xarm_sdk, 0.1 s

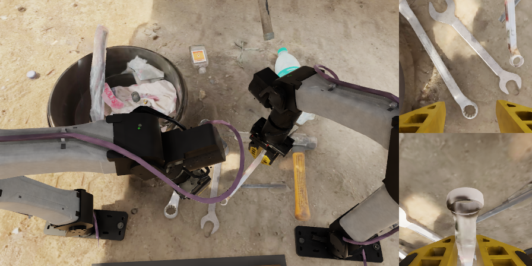R 186 -118 75, -24 16 -96, -60 -80 2, 15. L 98 50 158, 24 -23 -94, -71 -70 -1, 43. Camera -113 12 734, 48 4 -88, 8 -100 -1
right.set_servo_cartesian([186.4, -117.7, 75.1, 179.0, 16.8, -37.1])
right.set_gripper_position(132)
left.set_servo_cartesian([97.6, 50.0, 158.4, -179.6, -19.6, -45.5])
left.set_gripper_position(391)

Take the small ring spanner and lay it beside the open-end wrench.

right.set_servo_cartesian([187.8, -104.7, 68.6, 179.8, 16.7, -26.9])
right.set_gripper_position(0)
left.set_servo_cartesian([99.0, 92.2, 168.4, -179.0, -17.4, -47.2])
left.set_gripper_position(387)
